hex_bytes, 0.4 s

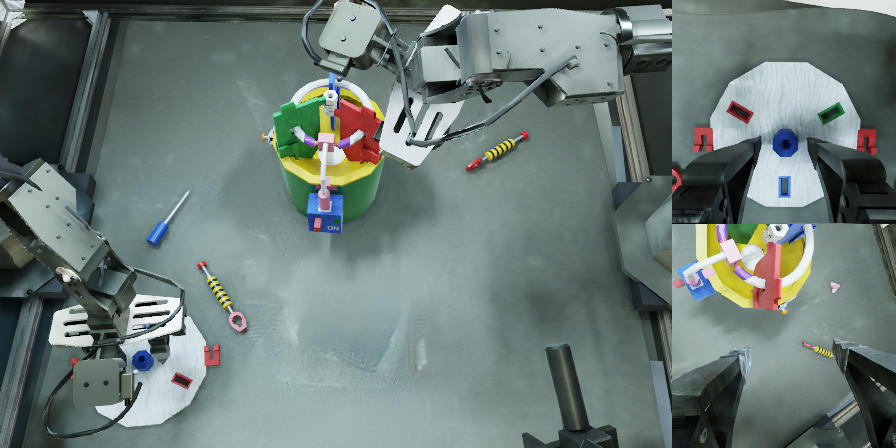R 76 571 415, -15 90 41, 44 -31 84, 63. L -256 813 205, 3 97 -25, -99 0 -10, 44. Camera 836, -1 90 44, 100 1 0

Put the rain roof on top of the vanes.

8008008008008008000067FB7FB7F180080080047A
